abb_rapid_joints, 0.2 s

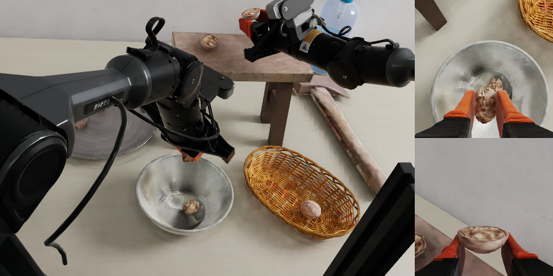R joints 16 108 -69 -25 -21 11, 479 -30 250, 81 56 -18, 59 -78 22, 34. L joints -40 82 -55 -4 47 4, 243 93 149, 27 -25 -93, -66 -75 1, 19. Camera -263 201 704, 68 -18 -71, -11 -98 14
T_ROB_R: MoveAbsJ [16.3,107.8,-69.0,-24.9,-21.5,11.1], vmax, fine, tool0;
T_ROB_R: g_MoveTo 34.0;
T_ROB_L: MoveAbsJ [-39.5,82.0,-55.4,-4.1,46.7,4.0], vmax, fine, tool0;
T_ROB_L: g_MoveTo 19.1;

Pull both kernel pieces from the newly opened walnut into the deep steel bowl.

T_ROB_R: MoveAbsJ [20.2,107.3,-72.0,-14.0,-9.5,10.9], vmax, fine, tool0;
T_ROB_R: g_MoveTo 26.8;
T_ROB_L: MoveAbsJ [-41.6,92.7,-51.8,-0.5,40.8,0.6], vmax, fine, tool0;
T_ROB_L: g_MoveTo 12.1;
